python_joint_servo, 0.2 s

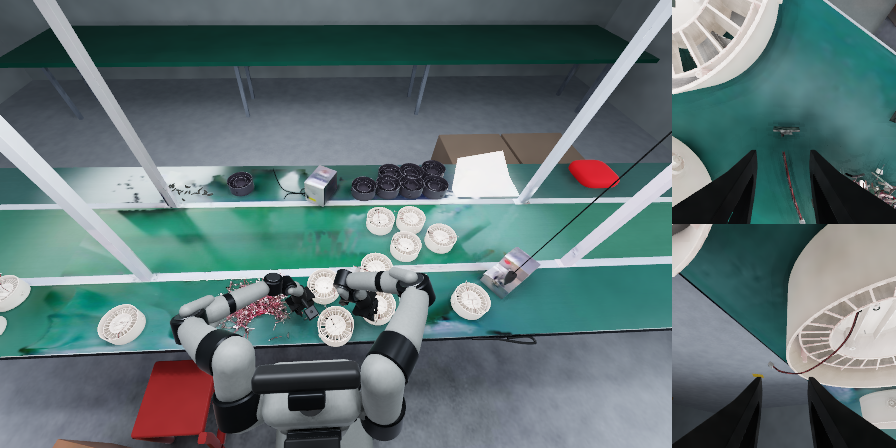R joints -71 26 -98 -88 58 82 -14, 313 -210 93, -24 -45 -86, 89 -45 -2, 29. L joints -46 40 -70 -98 -25 -10 -70, 352 59 57, -22 -15 -96, -56 83 1, 33. Camera -103 -40 1174, 63 -3 -78, -3 -100 1
right.servo_j([-1.236, 0.456, -1.707, -1.535, 1.018, 1.440, -0.241])
right.gripper.move(0.029)
left.servo_j([-0.795, 0.702, -1.218, -1.712, -0.436, -0.166, -1.230])
left.gripper.move(0.033)

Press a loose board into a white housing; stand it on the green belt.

right.servo_j([-1.236, 0.468, -1.692, -1.544, 1.030, 1.437, -0.213])
right.gripper.move(0.030)
left.servo_j([-0.788, 0.693, -1.213, -1.694, -0.449, -0.179, -1.218])
left.gripper.move(0.034)
